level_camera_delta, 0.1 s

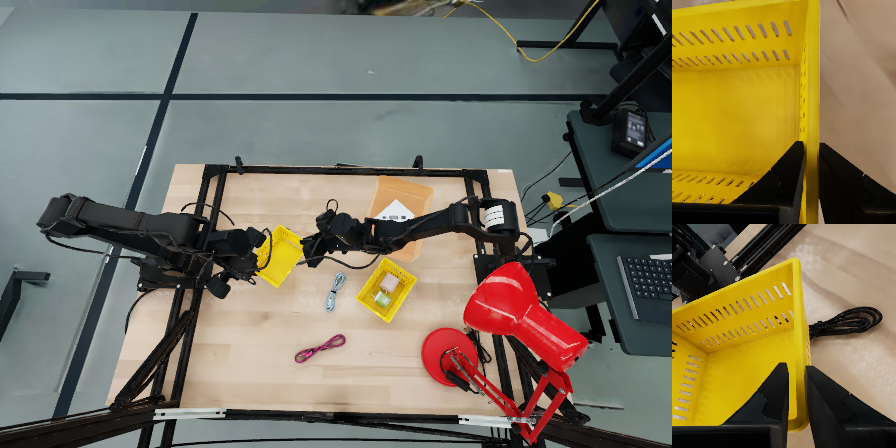R -88 817 329, -85 50 20, 47 51 73, 6. L -223 812 240, 43 90 -10, -54 17 -82, 6. Camera 928, 0 91 42, 100 0 0

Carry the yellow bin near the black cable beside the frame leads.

R505499489499501501494 L507502487499500500494
